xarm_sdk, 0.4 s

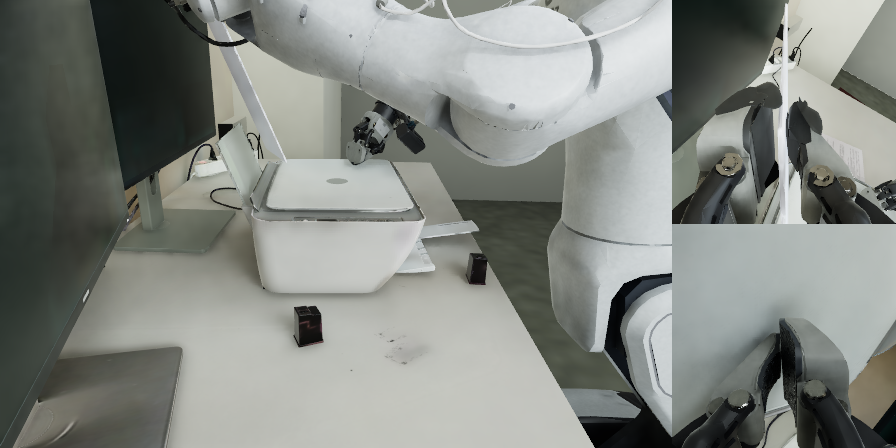R 396 -303 156, 50 38 -78, 62 47 63, 0. L 621 -59 465, 40 -92 1, -86 -37 36, 3. Camera 384 705 393, 5 -93 -36, -100 -6 1
right.set_servo_cartesian([396.0, -303.3, 156.2, 141.1, 0.2, 127.4])
right.set_gripper_position(0)
left.set_servo_cartesian([621.3, -59.2, 465.3, 89.0, -68.6, 24.5])
left.set_gripper_position(23)

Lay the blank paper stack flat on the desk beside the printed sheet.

right.set_servo_cartesian([388.1, -299.8, 204.7, 135.6, -0.5, 127.8])
right.set_gripper_position(106)
left.set_servo_cartesian([594.9, -44.4, 453.0, 86.7, -46.5, 30.1])
left.set_gripper_position(0)
